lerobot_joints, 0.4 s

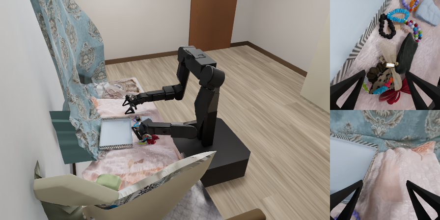R joints -6 9 0 -86 -1 0 33, 613 -273 78, 85 -8 -51, -1 -99 14, 99. L joints 28 -14 -32 70 34 -47 -69, 541 48 46, 4 -45 -89, -94 -32 12, 92. Torso joints 185. Base. Camera 843 1426 1220, -27 -78 -56, -95 32 0
{"right_j1.pos": -6.3, "right_j2.pos": 9.2, "right_j3.pos": 0.4, "right_j4.pos": -85.5, "right_j5.pos": -1.0, "right_j6.pos": 0.2, "right_j7.pos": 33.1, "right_grip.pos": 99, "left_j1.pos": 28.0, "left_j2.pos": -13.6, "left_j3.pos": -32.4, "left_j4.pos": 69.9, "left_j5.pos": 33.5, "left_j6.pos": -47.2, "left_j7.pos": -68.6, "left_grip.pos": 92, "t1.pos": 184.6, "forward.pos": 0.0, "left.pos": 0.0, "turn_left.pos": 0.0}

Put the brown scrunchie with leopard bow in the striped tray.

{"right_j1.pos": -6.3, "right_j2.pos": 9.2, "right_j3.pos": 0.4, "right_j4.pos": -85.5, "right_j5.pos": -1.0, "right_j6.pos": 0.2, "right_j7.pos": 33.1, "right_grip.pos": 99, "left_j1.pos": 28.0, "left_j2.pos": -13.8, "left_j3.pos": -34.7, "left_j4.pos": 66.6, "left_j5.pos": 31.0, "left_j6.pos": -47.2, "left_j7.pos": -63.4, "left_grip.pos": 92, "t1.pos": 184.6, "forward.pos": 0.0, "left.pos": 0.0, "turn_left.pos": 0.0}
